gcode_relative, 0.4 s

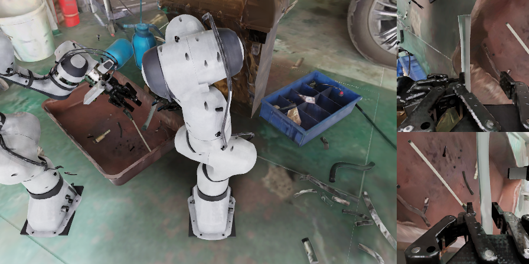R 349 -71 192, 2 77 -63, 14 62 77, 31. L 314 12 220, -14 -68 -72, 15 70 -70, 53. Camera -535 -265 991, 68 1 -74, 1 -100 0

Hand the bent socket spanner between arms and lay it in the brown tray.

T1 G91 G1 X-1.2 Y25.1 Z-5.5 A1.2 B-0.6 C0.6 S0.0
T2 G91 G1 X-0.5 Y0.1 Z0.1
